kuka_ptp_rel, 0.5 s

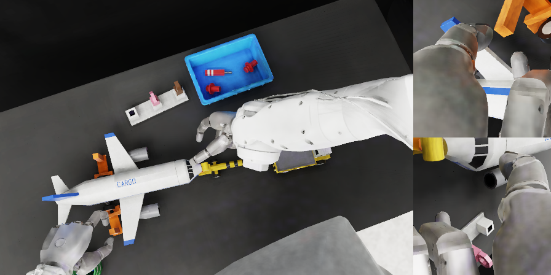R joints 117 -11 -58 96 11 -18 -16, 400 20 119, -32 64 -70, -64 40 65, 71, tips -53 -59 199, -49 -141 198, -19 -80 96, 0 -82 92, 20 -87 81. L joints 32 -86 19 107 -105 -15 3, 308 284 77, -2 -38 -93, 100 -6 0, 28, tips -43 82 196, -41 117 196, -17 78 100, 1 80 93, 21 83 84. Camera 256 60 998, 19 -7 -98, -35 -94 0

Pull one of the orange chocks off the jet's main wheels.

R: PTP_REL {A1 0.49, A2 4.57, A3 0.34, A4 -1.98, A5 -3.84, A6 2.01, A7 0.45}
R: GRIP(73.1)
L: GRIP(30.4)
